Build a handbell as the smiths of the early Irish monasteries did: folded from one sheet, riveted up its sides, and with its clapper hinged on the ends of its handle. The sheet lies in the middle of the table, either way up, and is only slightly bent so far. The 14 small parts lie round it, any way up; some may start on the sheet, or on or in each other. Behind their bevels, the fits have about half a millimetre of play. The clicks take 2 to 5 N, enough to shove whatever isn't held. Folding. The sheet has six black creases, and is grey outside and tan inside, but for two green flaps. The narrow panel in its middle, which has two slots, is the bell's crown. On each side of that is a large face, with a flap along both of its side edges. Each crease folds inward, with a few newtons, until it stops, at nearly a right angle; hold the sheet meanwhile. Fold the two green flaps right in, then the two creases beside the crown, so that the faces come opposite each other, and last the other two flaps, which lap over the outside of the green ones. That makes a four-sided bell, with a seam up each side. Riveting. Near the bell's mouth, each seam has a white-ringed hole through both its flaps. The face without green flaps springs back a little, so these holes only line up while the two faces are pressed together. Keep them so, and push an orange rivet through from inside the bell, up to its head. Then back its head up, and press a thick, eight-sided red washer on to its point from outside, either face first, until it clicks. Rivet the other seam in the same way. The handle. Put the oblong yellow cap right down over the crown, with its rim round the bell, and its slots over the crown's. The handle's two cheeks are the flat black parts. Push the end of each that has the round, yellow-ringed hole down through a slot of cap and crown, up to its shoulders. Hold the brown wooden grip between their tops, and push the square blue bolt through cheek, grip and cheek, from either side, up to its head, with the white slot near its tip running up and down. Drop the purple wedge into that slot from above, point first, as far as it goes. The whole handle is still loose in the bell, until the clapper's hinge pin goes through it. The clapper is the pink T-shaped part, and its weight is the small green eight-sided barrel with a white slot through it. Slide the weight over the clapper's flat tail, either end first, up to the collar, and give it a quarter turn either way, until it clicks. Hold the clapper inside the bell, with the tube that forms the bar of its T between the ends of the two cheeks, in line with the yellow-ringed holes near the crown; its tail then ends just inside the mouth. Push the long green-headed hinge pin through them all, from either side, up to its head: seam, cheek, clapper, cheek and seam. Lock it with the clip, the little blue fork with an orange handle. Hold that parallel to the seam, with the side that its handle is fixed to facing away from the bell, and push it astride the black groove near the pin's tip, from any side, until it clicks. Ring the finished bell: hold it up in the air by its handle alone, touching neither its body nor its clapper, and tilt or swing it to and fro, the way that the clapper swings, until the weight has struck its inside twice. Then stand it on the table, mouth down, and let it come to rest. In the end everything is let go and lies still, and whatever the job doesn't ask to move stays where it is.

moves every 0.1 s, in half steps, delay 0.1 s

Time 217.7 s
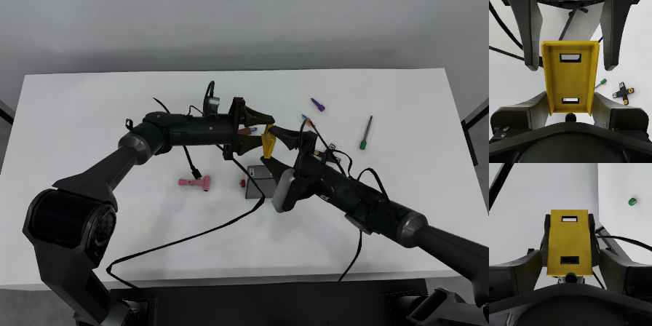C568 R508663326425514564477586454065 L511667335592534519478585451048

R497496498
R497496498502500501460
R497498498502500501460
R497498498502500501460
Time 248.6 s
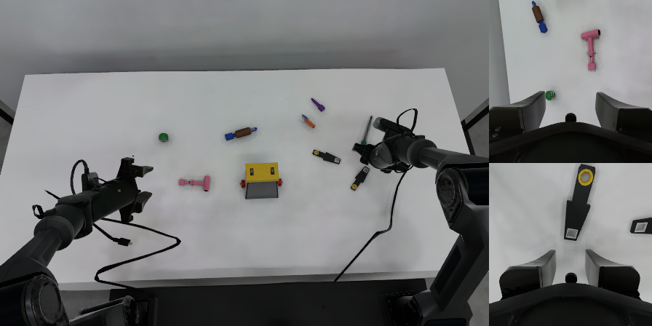C568 R588734349511594534408497539032 L441700319528579554491559420058

R524496570533458490500
R516494565533458493500
R510492561532458494500
R503492554529456495500
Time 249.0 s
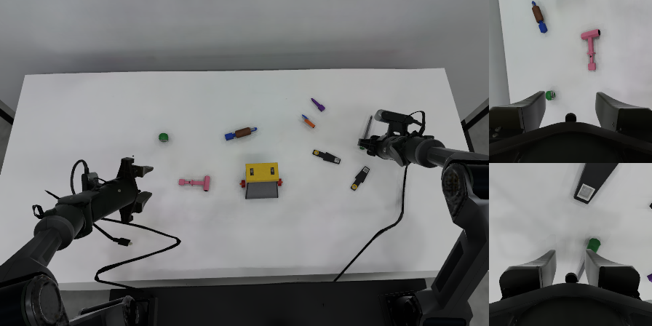C568 R591732358507587549402497520032 L441700319528579554491559420058

R495492549529456495500
R487490542528454497500
R485490535527452498500
R480490528526452500500
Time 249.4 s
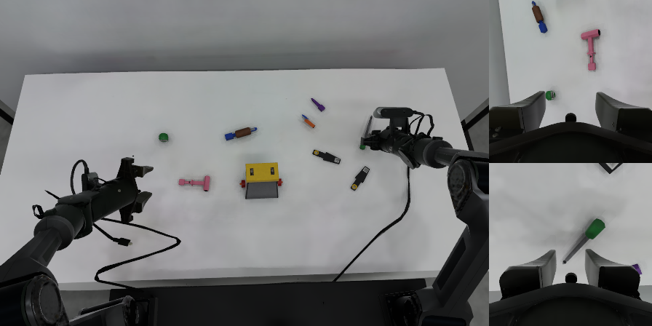C568 R591730366496578562400498496032 L441700319528579554491559420058

R474490522525452502500
R469492511524452503500
R466492504523450505500
R463492495522450507500
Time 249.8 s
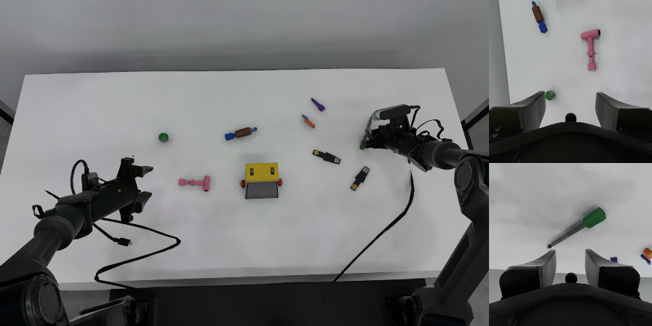C568 R587728369479569569404500471032 L441700319528579554491559420058

R460494488519450507500
R456494479518450509500
R455494471517450511500
R456494462516450512500
